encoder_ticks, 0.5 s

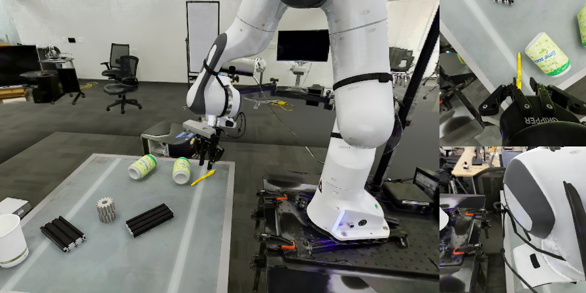R joints -19 18 -9 -140 39 154 60, 427 -215 55, 14 19 -97, 81 -58 0, 42. Camera 287 593 573, 9 -88 -47, -99 -11 1
1829,2258,1948,456,2489,3804,2735,42

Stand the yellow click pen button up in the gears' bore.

1802,2321,1979,478,2539,3828,2664,42
